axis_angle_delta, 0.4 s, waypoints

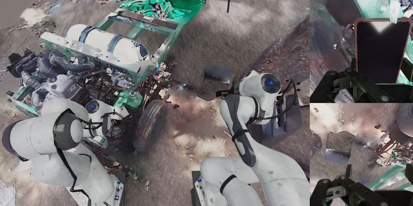R 355 -351 766, 49 0 -87, -2 100 -1, 88. L 409 271 466, 34 -14 -93, 80 56 21, 75. Camera -187 36 1528, 55 -2 -84, -3 -100 1

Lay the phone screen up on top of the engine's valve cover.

right gripper: 8.8
left position: 0.2 -0.6 0.1; rotation: -0.70 0.59 0.41 1.0; gripper: 5.3
